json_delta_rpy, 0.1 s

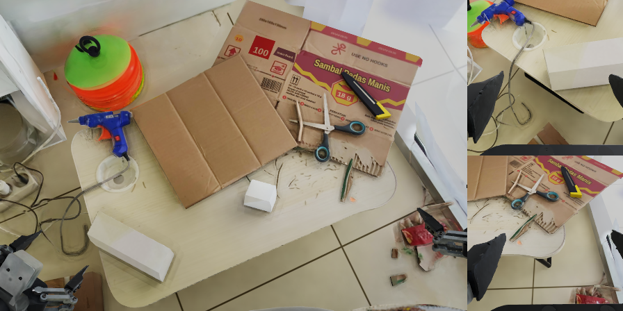R 302 -321 172, 78 26 -57, 28 -96 -4, 92. L 301 299 159, 60 -41 -69, -65 -75 -12, 92. Camera 131 47 982, 34 -4 -94, -13 -99 0

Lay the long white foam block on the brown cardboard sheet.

{"left": {"position": {"x": 0.7, "y": -4.8, "z": -2.7}, "rotation": {"roll": 1.4, "pitch": 0.8, "yaw": -3.9}}}
